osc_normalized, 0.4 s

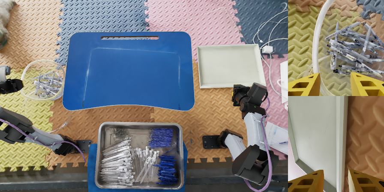R 263 -481 -146, 63 -7 -77, -77 -2 -63, 24. L 325 654 -85, 46 -15 -88, 5 -98 19, 31. Camera -1 -11 833, 25 2 -97, -3 -100 -3

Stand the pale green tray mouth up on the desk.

[0.004, -0.051, -0.050, 0.010, -0.011, -0.038, 0.49, 0.002, 0.090, -0.076, -0.001, -0.032, 0.001, 0.32]
